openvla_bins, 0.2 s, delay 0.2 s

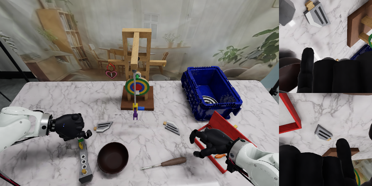R 221 217 599, -69 58 43, -3 57 -82, 37, tips -21 -132 200, -9 -174 194, -30 -138 94, -13 -137 83, 2 -129 80. L -260 170 663, -6 50 86, 94 -26 21, 49, tips -46 136 191, -33 189 187, -29 139 86, -18 136 76, 1 131 70. Camera 708, 0 -68 -73

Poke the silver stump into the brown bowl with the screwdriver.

111 149 140 149 127 104 112 128 128 128 128 128 128 128 128 128 128 128 128 128 128 128 129 127 128 128 129 128 129 128 128 128 128 128 128 128 128 128 128 128 128 128 128 128
